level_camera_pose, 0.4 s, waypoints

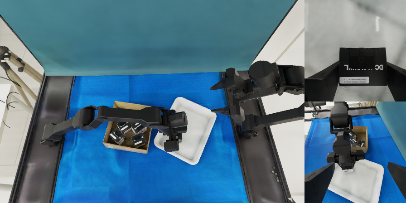R 218 618 318, -78 62 7, 9 1 100, 86. L 106 893 273, 44 90 0, 1 -1 -100, 57. Camera 940, -1 89 45, 100 1 0
R554655330422562507509501600086 L526723318544590500501499400057

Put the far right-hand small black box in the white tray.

L526724318543590500501500400053
